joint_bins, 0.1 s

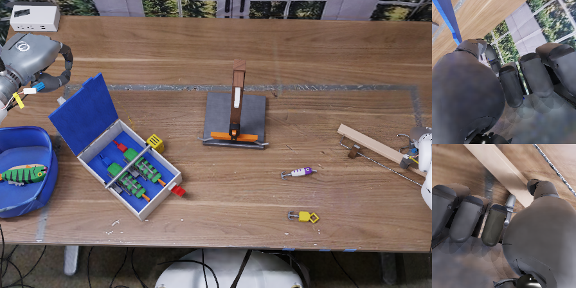R joints -48 -54 -14 -96 -49 -23 53, 512 -478 22, -33 -14 -93, -76 63 18, 23, tips -71 -145 225, -70 -178 227, -35 -148 128, -15 -150 123, 1 -156 118. L joints 42 55 -12 -99 27 -21 -40, 610 360 336, 30 -14 -94, 95 1 30, 0, tips -50 166 213, -50 171 214, -27 155 120, -5 155 118, 13 161 109. Camera 53 51 1195, 40 -1 -92, -1 -100 0

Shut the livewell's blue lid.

128 128 128 128 128 128 128 0 128 128 128 128 128 128 128 128 128 128 128 128 128 128 128 122 129 134 135 128 123 128 0 128 128 128 128 128 128 128 128 128 128 128 128 128 128 128
